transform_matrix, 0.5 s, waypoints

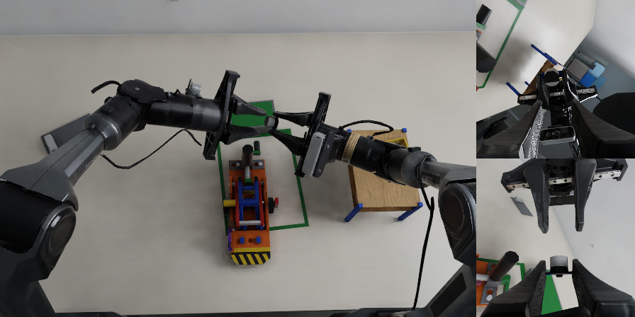R 376 -83 168, 46 87 -16, 69 -24 68, 31. L 364 -36 204, 9 -90 -44, 61 -30 73, 35. Camera 3 3 850, 41 -1 -91, -2 -100 0
right matrix: -0.552 0.694 0.461 0.376 0.425 -0.241 0.872 -0.083 0.717 0.678 -0.162 0.168; gripper: 0.031
left matrix: 0.787 0.611 0.087 0.364 0.330 -0.297 -0.896 -0.036 -0.522 0.734 -0.436 0.204; gripper: 0.035

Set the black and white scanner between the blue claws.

right matrix: -0.552 0.693 0.464 0.376 0.429 -0.240 0.871 -0.083 0.715 0.680 -0.165 0.168; gripper: 0.000
left matrix: 0.973 0.220 0.077 0.371 0.158 -0.380 -0.911 -0.036 -0.171 0.898 -0.405 0.199
